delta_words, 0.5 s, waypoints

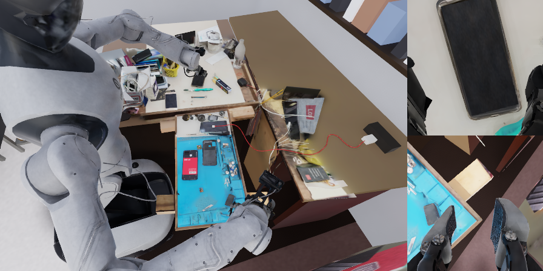R 211 738 222, 42 74 52, 78 0 -62, 40. L -35 870 1087, 17 82 54, 91 8 -41, 105. Camera 927, 0 83 56, 100 0 0

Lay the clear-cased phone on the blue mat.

R down 1 tipaway 0 L right 10 down 4 away 16 ccw 14 tipright 1 open 1
